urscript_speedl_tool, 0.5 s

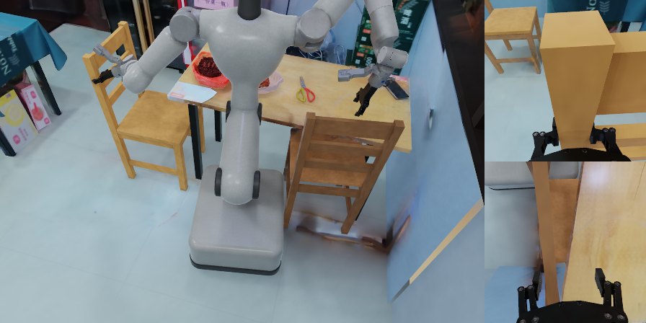R 493 866 1106, -17 97 18, 11 -17 98, 70. L -710 1044 1507, -86 46 22, 25 0 97, 35. Camera 1073, 2 74 67, 100 -3 0

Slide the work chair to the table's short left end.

speedl(in_tool([0.000, 0.000, 0.000, 0.00, 0.00, 0.00]), a=5) # right
rq_move(0) # right
speedl(in_tool([0.000, 0.041, 0.005, -0.05, 0.01, 0.03]), a=5) # left
rq_move(255) # left
